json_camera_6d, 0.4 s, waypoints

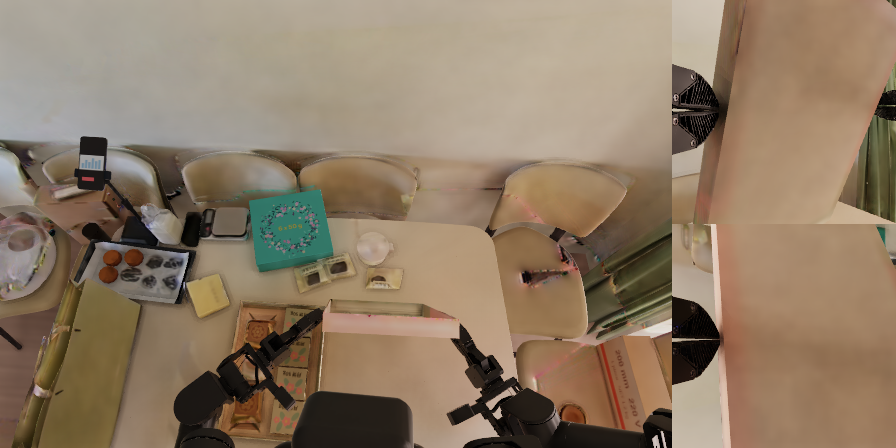R 278 241 1031, -48 -77 42, 0 -48 -88, 0. L -43 225 1044, 77 -55 32, -2 49 87, 0. Camera 1384, 1 -47 -88
{"right": {"position": [0.278, 0.241, 1.031], "rotation": [-0.878, 0.419, -0.232, 0.002, -0.481, -0.877], "gripper": 0.000}, "left": {"position": [-0.043, 0.225, 1.044], "rotation": [0.638, 0.678, -0.364, -0.018, 0.486, 0.874], "gripper": 0.000}}

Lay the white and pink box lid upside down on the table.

{"right": {"position": [0.316, 0.257, 1.061], "rotation": [-0.897, 0.415, -0.153, 0.009, -0.331, -0.944], "gripper": 0.000}, "left": {"position": [0.012, 0.241, 1.068], "rotation": [0.586, 0.762, -0.275, 0.007, 0.334, 0.943], "gripper": 0.000}}
